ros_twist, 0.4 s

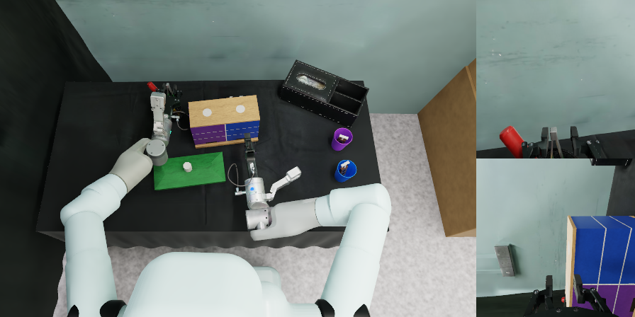R 510 -68 175, 99 13 1, 1 1 -100, 28. L 725 202 140, 99 -7 -8, -7 -100 -4, 30. Camera 46 -43 1177, 37 0 -93, 0 -100 -1

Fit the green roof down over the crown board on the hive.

right_twist: {linear: {x: -0.040, y: -0.099, z: 0.030}, angular: {x: 0.00, y: 0.01, z: 0.00}}
right_gripper: {position: 0.060}
left_twist: {linear: {x: -0.236, y: -0.021, z: 0.063}, angular: {x: 0.14, y: 0.41, z: -0.28}}
left_gripper: {position: 0.033}
